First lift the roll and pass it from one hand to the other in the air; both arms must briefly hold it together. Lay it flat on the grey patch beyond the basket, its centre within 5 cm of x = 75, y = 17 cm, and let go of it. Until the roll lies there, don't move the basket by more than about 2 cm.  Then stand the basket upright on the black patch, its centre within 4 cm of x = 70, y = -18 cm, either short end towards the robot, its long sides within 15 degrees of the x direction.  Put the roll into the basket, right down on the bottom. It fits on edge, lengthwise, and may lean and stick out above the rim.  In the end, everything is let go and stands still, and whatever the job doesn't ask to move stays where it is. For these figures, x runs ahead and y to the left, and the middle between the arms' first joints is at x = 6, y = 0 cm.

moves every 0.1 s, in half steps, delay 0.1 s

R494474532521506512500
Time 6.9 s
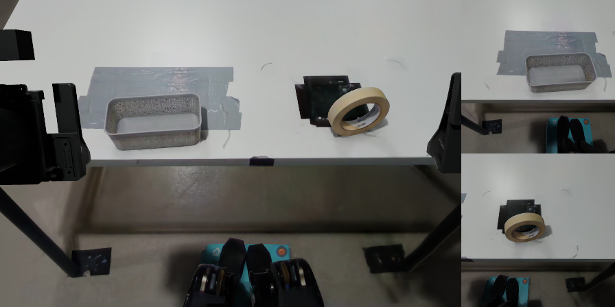C555 R567595317499563578600502499075 L444598318503565576600497498074

R488448564544512522500
R483442583564520542491
R478446587574524559491
R476464578575528573494
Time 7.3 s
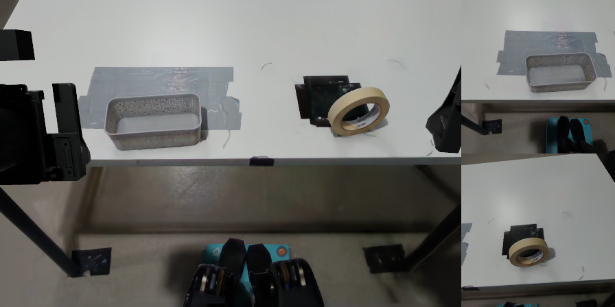C555 R565591325499544590599516493063 L444598318503565576600497498074

R477470572576530581500
R480476563574530585493
R482478556575530586500
R483480548575530589495
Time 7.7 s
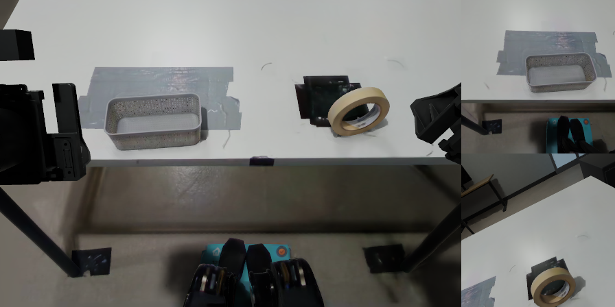C555 R563596332502520598587548488056 L444598318503565576600497498074

R484482539575530589500
R491486532574532592500
R498490527574532592500
R500520530566532591500
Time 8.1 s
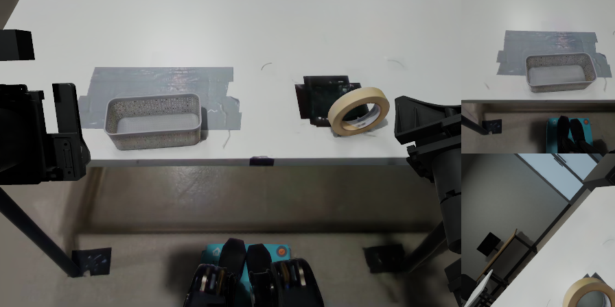C555 R559601338514494599560580497054 L444598318503565576600497498074

R500546530556532588500
R494572529538528574500
R490588530526526561500
R491592524506518538500
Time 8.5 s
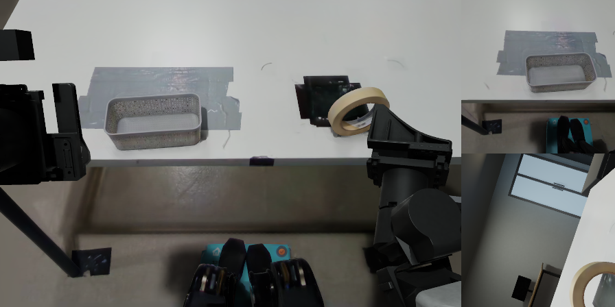C555 R554615346531484594528596506054 L444598318503565576600497498074

R488600521489512518500
R496564508489508508500
R500534503494504505500
R500518500
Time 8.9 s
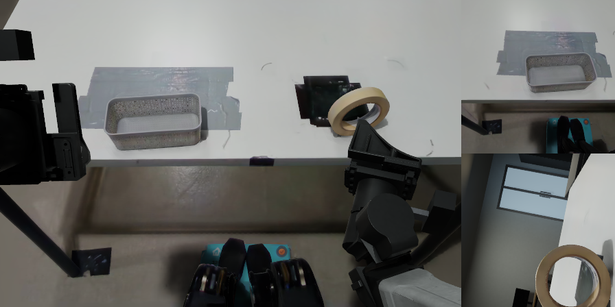C555 R552628349538490592519598502054 L444598318503565576600497498074

R500516500
R498516501
R498516501
R498516501
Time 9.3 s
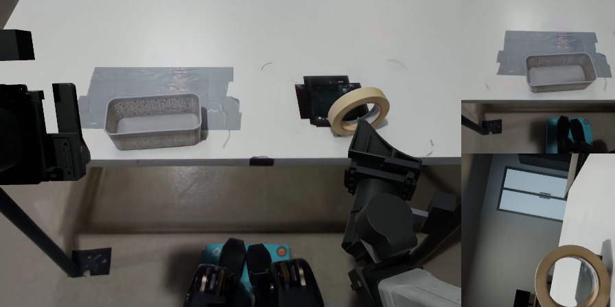C555 R552628349539491592518598502054 L444598318503565576600497498074

R497514500
R497510500
R499506498
R499506498
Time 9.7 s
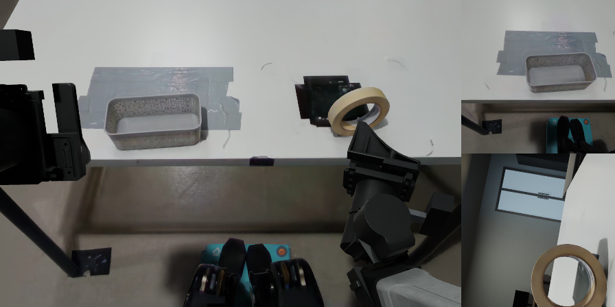C555 R552629349539492592518598502054 L444598318503565576600497498074

R499504498
R499504498
R499504498
R502504499
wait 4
R500500517
R501500534500496500500
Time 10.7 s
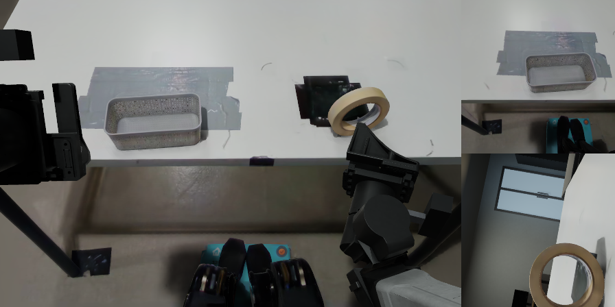C555 R552630349539492592518598501054 L444598318503565576600497498074

R509494566
R517482590
R521476592504498502500
R516484581
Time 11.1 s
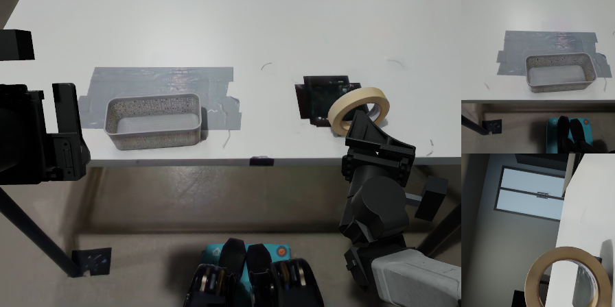C555 R554630359539491592518598502054 L444598318503565576600497498074

R508494564498498501500
R506498555
R506496541
R508494531499500498500
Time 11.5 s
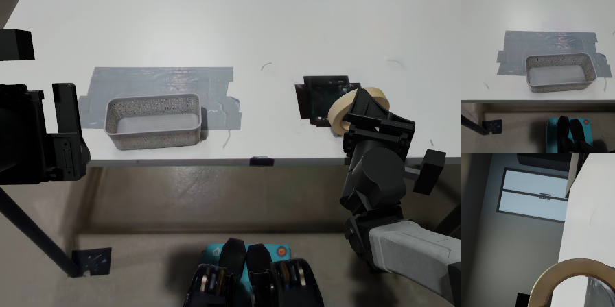C555 R556628369539491592517599503054 L444598318503565576600497498074

R507496520499500498460
R504498515499500498460
R504498512499498498460
R503494510500498500481
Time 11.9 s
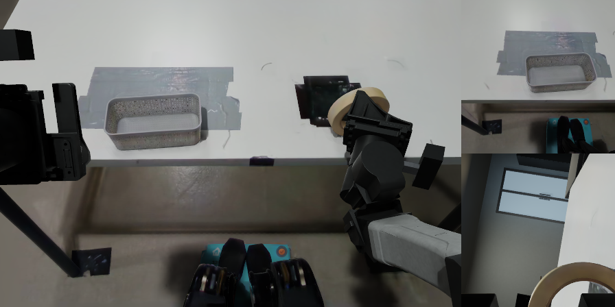C555 R556628370540490591517599503019 L444598318503565576600497498074

R500500510497498500483
R499500508497498500484
R499500508497498500484
R498500507
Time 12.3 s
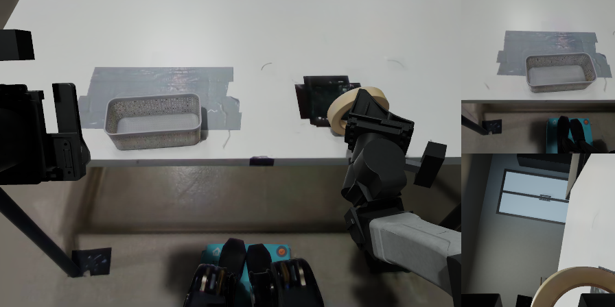C555 R557627371540491591517599503017 L444598318503565576600497498074

R498502504
R499488498503498500490 L524500515501506484494
R501474494507498502490 L546500531502510469494
R486436485515490506490 L578504567498518444491
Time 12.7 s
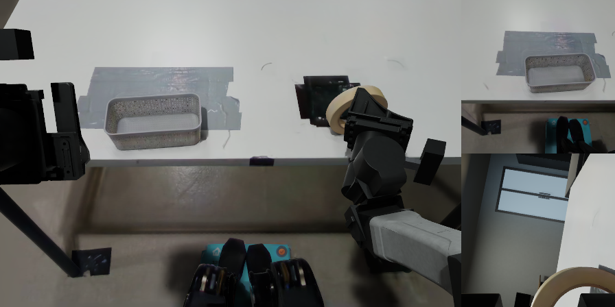C555 R556627371539491592517598503017 L445598319505564577600495498068

R472400476524480509490 L599516598492524426500
R420380473532452519490 L607528622487528417490
R375364467538428527490 L609534625485530414500
R346368465538412531490 L610524623488530411493
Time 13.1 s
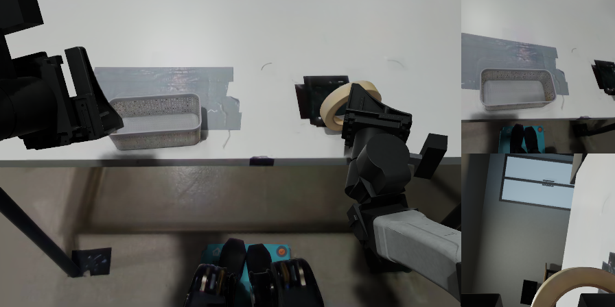C555 R549621371524488596510599510017 L459601336535559572591459489053

R331378465538404531490 L607508622493530410500
R328384464536404531490 L602506619494532412500
R335398467533406530490 L598506617492532413500
R355420474529418526490 L586522598485530424500
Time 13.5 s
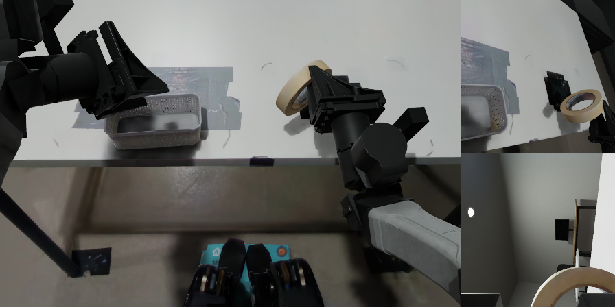C555 R525609370482477596489597521017 L474606356565541564565426482053

R372436476524430522490 L577534582481526434500
R411444482520452517490 L556546551476518455500
R444444485521472514490 L544552525473514470500
R472444483518486511490 L532534506480510483500
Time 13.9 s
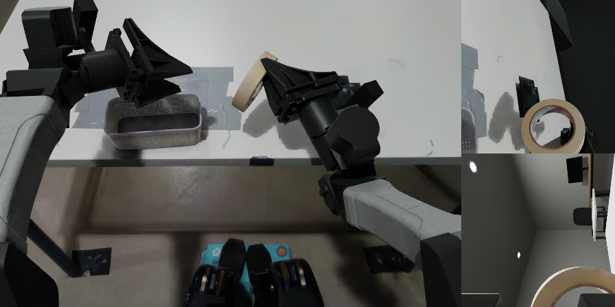C555 R509608371457472586476595519017 L481614367578530555543410488053

R490446483517494510490 L520518500487508490500
R497450482517498510490 L514512499492506493500
R500450483516500508490 L511514502495506496500
R500450483518500507490 L510520500495504496500
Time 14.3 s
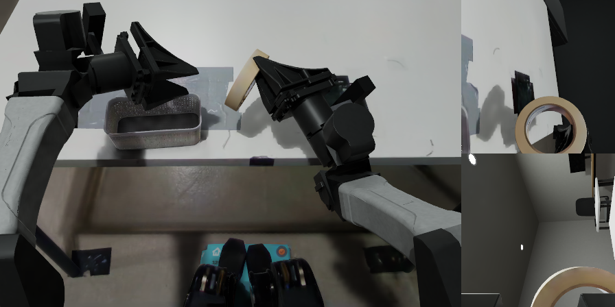C555 R508607371456471585474595518017 L482614367580529554540409490053

R500452483518500507490 L510522500493504498500
R498454484516500508490 L508526501493504498500
R499462486514500505490 L507528500492504499500
R500474490508500504490 L503522500494502499500
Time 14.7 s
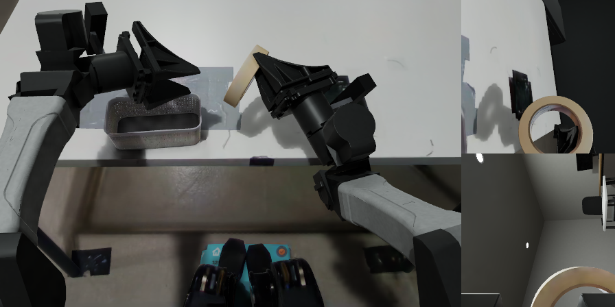C555 R507604370456467583472593523017 L483614367581528552538408490053

R504484495 L502510499
R504490499
R504492499
R504494499 L499498498
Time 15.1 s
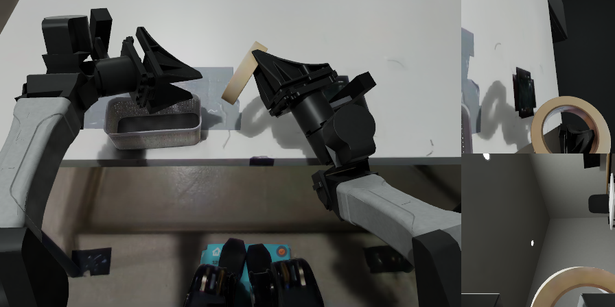C555 R507602369456464582471592525017 L484617367581529551538408492053

R503494500 L499496498
R503494500 L499494498
R503494500 L499494498
R502494499 L499492498
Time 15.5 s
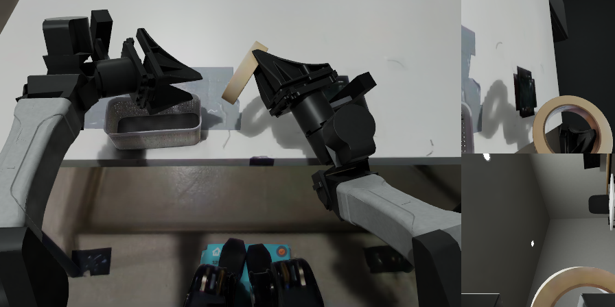C555 R507602369456464582471592525017 L484617367581529551538408492053

R502494499 L499492498
R502494499 L499492498
L499492498
L499492498
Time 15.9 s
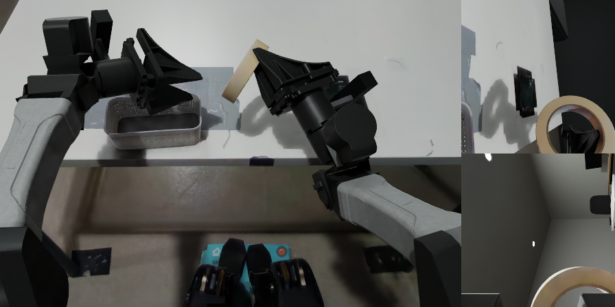C555 R507601369457463582471592526017 L484617367581529551538408492053

R500506503 L499492498
R500506503 L499492498
R500506503 L499494498
R501504502 L499494498
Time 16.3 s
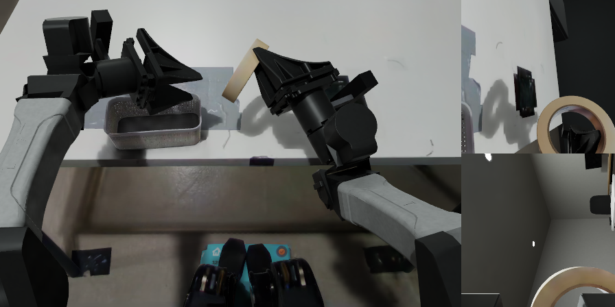C555 R507601369457464582471592525017 L484617367581529551538408492053

L499494498
L499494498
L499496498
hold
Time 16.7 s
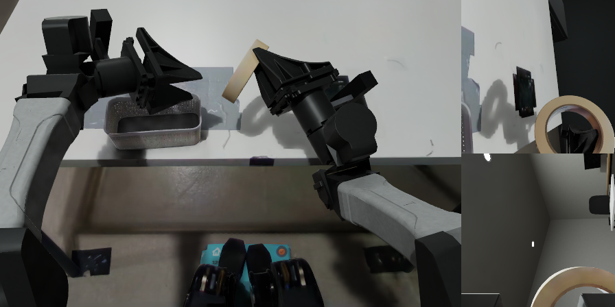C555 R507601369456464582471592525017 L484617367581529551538408492053

hold
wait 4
L513506508498500501500
L530512513496500501500
L557520522496502501500
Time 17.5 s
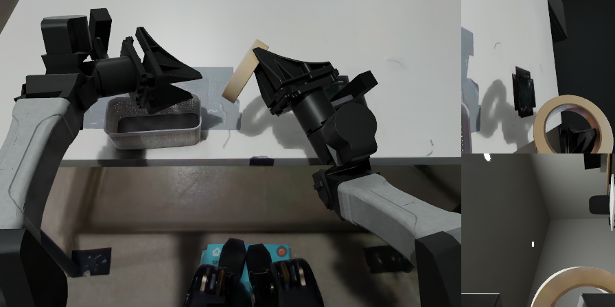C555 R507601369456464582471592525017 L484616367581529551538408491053

L582528533494504502500
L586542538494504502500
L574554539492500503500
L554560532490496503500
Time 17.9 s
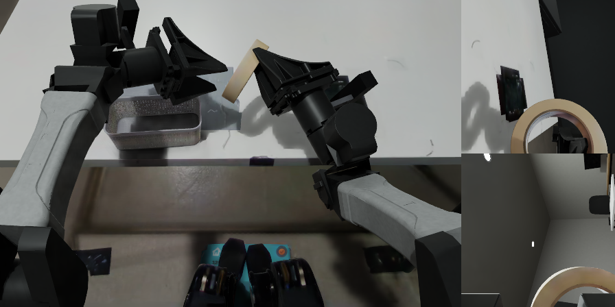C555 R507601369456464582471592525017 L496615369584527548537408486053

L538552531491494502500
R495498496 L534546525491496502500
R494498495 L534546519491498502500
R492496493 L531546514491500502495
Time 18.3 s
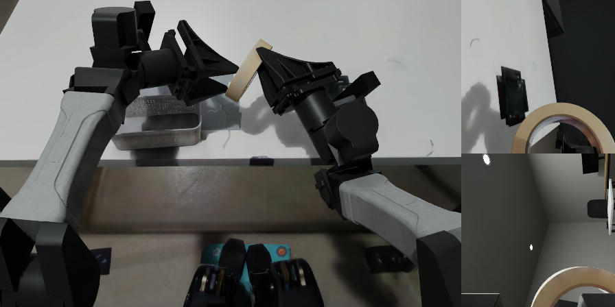C555 R509602370458465584472593525017 L500617371583528549538408488053

R492496493 L528544511491500502495
R491498492 L527544510491502502493
R490498493 L528542507491504502493
R490498493 L528542507491504502493
